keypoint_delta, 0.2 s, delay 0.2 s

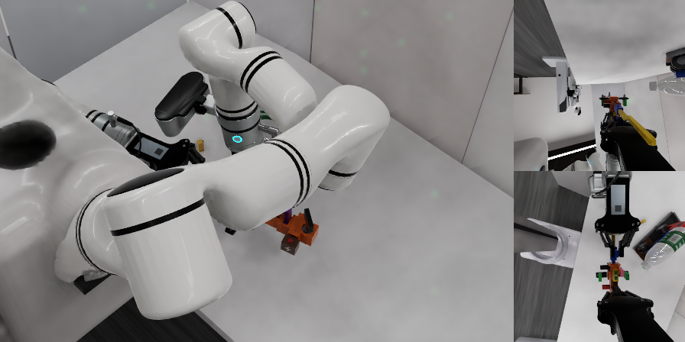R 2 857 689, 15 99 0, 47 -7 88, 8. L -82 851 735, 88 4 -47, 47 -7 88, 7. Camera 1012, 0 75 66, 100 0 0

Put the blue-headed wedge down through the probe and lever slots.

R500500500504499507496501493 L500509500496501492503500506
